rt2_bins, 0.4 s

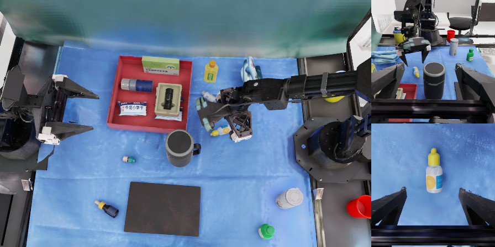R 61 -156 61, -5 12 -99, 94 33 -1, 69. L -9 186 301, -3 -100 -6, -100 3 -1, 69. Camera -272 -29 942, 35 0 -94, 3 -100 1

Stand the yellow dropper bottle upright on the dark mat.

0 128 131 117 129 127 129 68 128 128 128 128 128 128 2
